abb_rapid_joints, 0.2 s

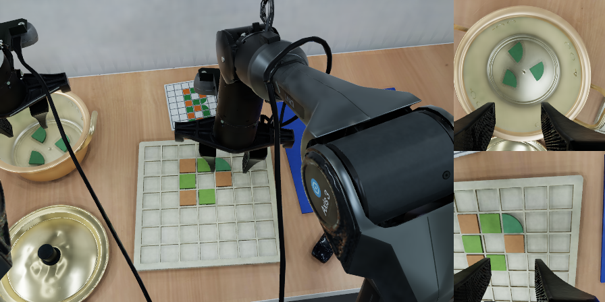R joints 12 103 -67 7 61 19, 302 -47 65, -6 10 -99, -13 -99 -9, 44. L joints 11 106 -83 1 67 -1, 372 245 117, 10 3 -99, 23 -97 0, 44. Camera -31 -5 655, 51 -6 -86, -11 -99 0
T_ROB_R: MoveAbsJ [12.1,103.1,-66.8,7.3,61.3,19.4], vmax, fine, tool0;
T_ROB_R: g_MoveTo 44.2;
T_ROB_L: MoveAbsJ [11.1,105.8,-83.2,1.3,67.0,-1.4], vmax, fine, tool0;
T_ROB_L: g_MoveTo 44.1;

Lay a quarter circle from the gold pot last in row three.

T_ROB_R: MoveAbsJ [6.2,104.6,-69.9,4.7,63.4,16.9], vmax, fine, tool0;
T_ROB_R: g_MoveTo 45.1;
T_ROB_L: MoveAbsJ [11.4,107.3,-85.0,1.3,67.7,-3.3], vmax, fine, tool0;
T_ROB_L: g_MoveTo 32.9;
